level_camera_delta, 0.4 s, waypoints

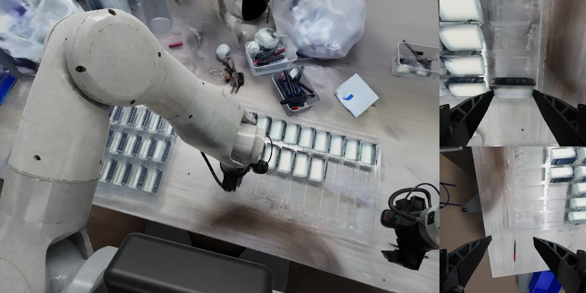R 403 660 42, 0 100 0, 35 0 94, 79. L 38 761 224, 1 100 0, -29 0 -96, 68. Camera 815, 0 93 37, 100 0 0

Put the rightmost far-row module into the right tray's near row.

R500500500500500500501 L496513500500500500487
